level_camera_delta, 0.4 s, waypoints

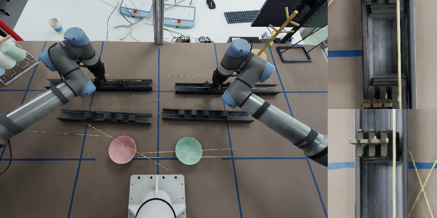R 305 745 431, 0 100 0, -1 0 -100, 2. L -334 743 472, -1 100 0, 0 0 100, 3. Camera 808, 2 93 37, 100 -2 0

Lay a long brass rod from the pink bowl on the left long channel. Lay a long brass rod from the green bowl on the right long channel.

R500494500500500500517 L500493500500500500517
